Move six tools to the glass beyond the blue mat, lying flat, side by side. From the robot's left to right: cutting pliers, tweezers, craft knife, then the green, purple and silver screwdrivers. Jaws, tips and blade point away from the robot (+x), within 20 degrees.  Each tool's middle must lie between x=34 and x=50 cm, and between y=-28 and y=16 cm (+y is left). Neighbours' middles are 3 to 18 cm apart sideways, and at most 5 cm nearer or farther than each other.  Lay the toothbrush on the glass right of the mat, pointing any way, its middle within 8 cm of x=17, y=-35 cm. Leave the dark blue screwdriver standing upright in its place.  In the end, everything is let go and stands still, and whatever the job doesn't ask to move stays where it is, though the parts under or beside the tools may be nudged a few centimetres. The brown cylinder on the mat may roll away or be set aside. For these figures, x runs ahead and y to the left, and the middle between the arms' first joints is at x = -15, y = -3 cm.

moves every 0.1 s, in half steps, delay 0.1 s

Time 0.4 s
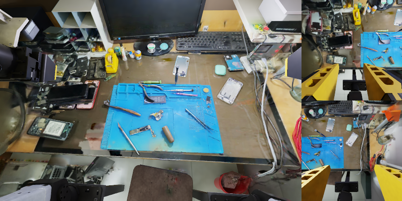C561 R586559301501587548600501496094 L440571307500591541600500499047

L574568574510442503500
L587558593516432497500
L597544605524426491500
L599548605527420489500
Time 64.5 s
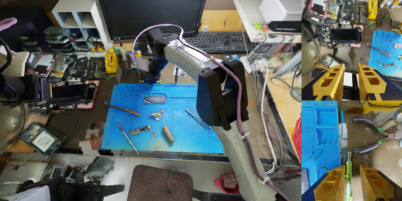C561 R494636354456589511506490599025 L424589303497591541599498513025

R500510498
R500508498
R500508498
R500506498
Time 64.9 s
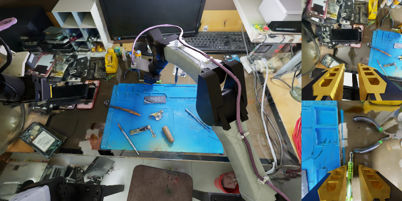C561 R494636354456589511506490599022 L424589303497591541599498513025

R500506498
R500506498
R500506498
R500506498
R500506498
R502506496
R502506496
R502506496
R502506496
R502506496
R502514494
R504524492494500498500
R502522492494500498494
R502522492494500498494
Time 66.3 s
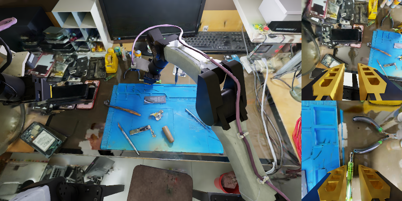C561 R494636354456589511506490599019 L424589303497591541599498513025

R502522492494500498489
R502520494494500498492
R502512494496500498489
R502506496496500498490
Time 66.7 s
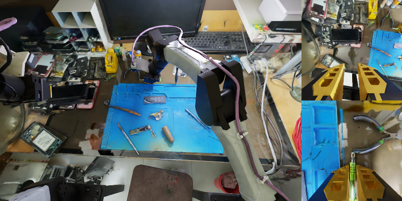C561 R494637354456589511506491599011 L424589303497591541599498513025

R500444502508500504490
R495382510520500509490
R502370498516500507490
R507358490512500505490
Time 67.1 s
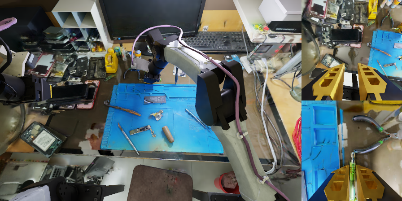C561 R493634355455589513506489599011 L424589303497591541599498513025

R532406502500512500490
R555462517488526495490
R565478527484540495490
R568482538486550495490
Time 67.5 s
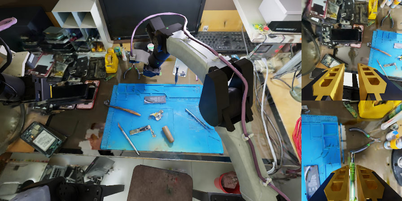C561 R495624357454587516513489599011 L424589303497591541599498513025

R568472546492562498490
R559456551498570500490
R557452553502578502490
R557444557506584504490
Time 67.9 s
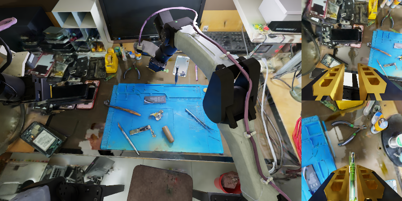C561 R503623363461589523542495591011 L424589303497591541599498513025

R559488555500588502490
R563524553496590498490
R561504565504592502490
R558490573510594505490
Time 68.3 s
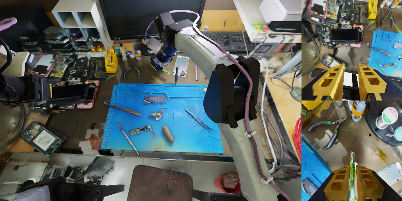C561 R508626368473591532574498568011 L424589303497591541599498513025

R535498560512588505490
R516502545512582505490
R514512531510576503490
R513520525510570503490
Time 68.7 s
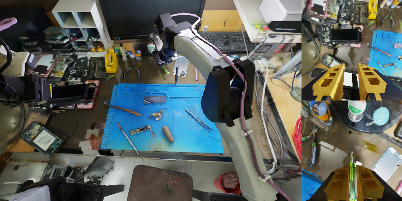C561 R512629374485590540594500534011 L424589303497591541599498513025

R511522521510558501490
R513518519510550501490
R517522517508534496490
R517530513504522494490
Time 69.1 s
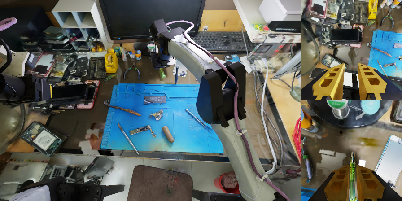C561 R512633375493590543599502512011 L424589303497591541599498513025

R513524511504514492490
R511516511504510492490
R509502513506506492490
R507492512508504492490
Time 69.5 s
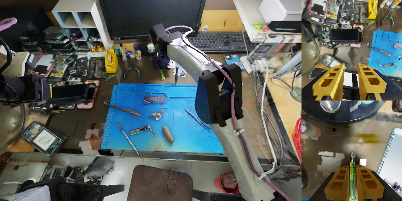C561 R513637374495591541600502507011 L424589303497591541599498513025

R507492512508504492490
R507492512508504492490
R507492512508504492490
R507494510506504494490
R507494510506504494490
R505492510508504494490
R505492510508504492490
R507494510506504492490
R507494510506502492490
R507494510506502492490
R507492510506502492490
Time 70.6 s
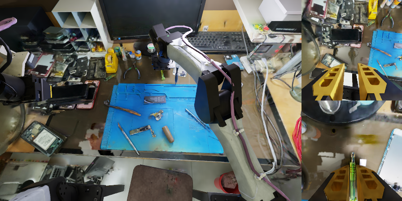C561 R513637375496591542600502507011 L424589303497591541599498513025

R508494508506502492490
R508500508506502492490
R508506506504502492490
R508508506504502492490
R510512507502502492490
R508512506502502492516
R508512506502502492516
R508500506504502492514
R508482508508502494500
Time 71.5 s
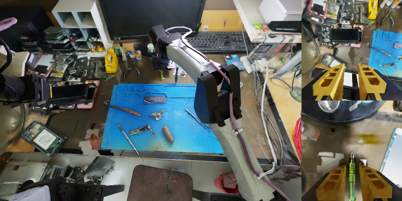C561 R513638375496591542600502507026 L424589303497591541599498513025

R505428514516504499500
R503376520526504501500
R503360518524494505500
R505348516522484509500
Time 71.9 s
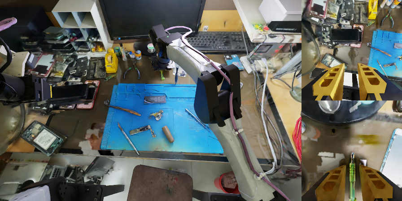C561 R512635375495590543600502507026 L424589303497591541599498513025

R510350503516472507522
R519364489510464501522
R492390454502448496512
R462410422498434492500
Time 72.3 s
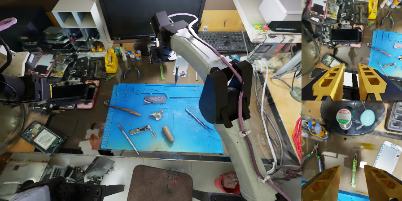C561 R511622375485588545598506521047 L424589303497591541599498513025

R441416401498424494500
R428416392500418496500
R420418386502414498500
R422420382504414498500
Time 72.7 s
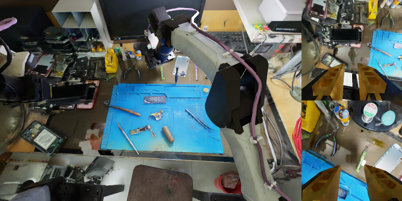C561 R501617360473590533584506554047 L424589303497591541599498513025

R429432374502414494500
R431442368498414492500
R433446372503420482500
R438446377509426472500
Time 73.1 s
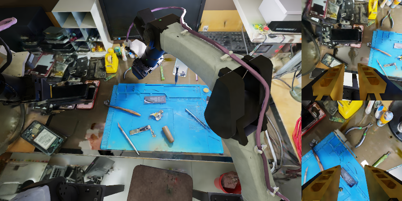C561 R489614342466592517556506582047 L424589303497591541599498513025

R451486373502438464500
R463532372494448458500
R488560379486470453500
R508574390482488453500
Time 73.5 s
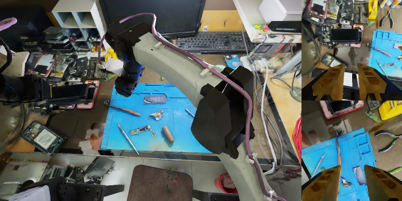C561 R476615322474596507530501595047 L424589303497591541599498513025

R514576431490500461500
R510572464499506472500
R504546498505506482500
R499524518509506490500
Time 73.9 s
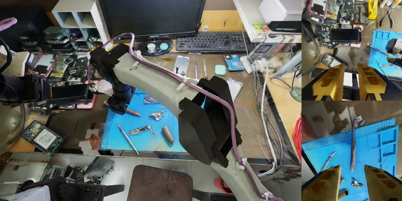C561 R474625312486599501529503596047 L424589303497591541599498513025

R497508522510504497500
R499494520510502499500
R501488516510502499500
R503488514508502498500
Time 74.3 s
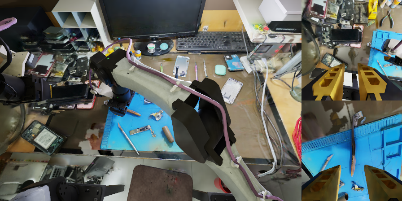C561 R473628313487599502530502595047 L424589303497591541599498513025

R503488514508502498500
R503488512508502498500
R503488512508502498500
R503488512508500498500
R503490512508500496500
R505490512508500496500
R505488512508500496500
R503490510506500496500
R503490510506500496500
R505490510506500496500
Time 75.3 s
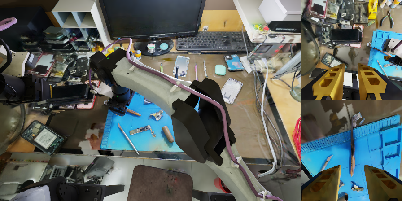C561 R473627314486599503530501595047 L424589303497591541599498513025

R508496508506500496500
R510496507504500494500
R510498507504500494500
R510498507504500494500
R510498507504500494500
R510498507504500494500
R510498507504500494500
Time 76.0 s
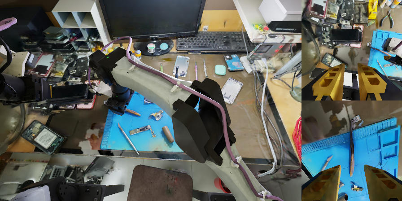C561 R472627314486599504530501595047 L424589303497591541599498513025

R508498504504500496500
R506496504
R504496502
R504496500
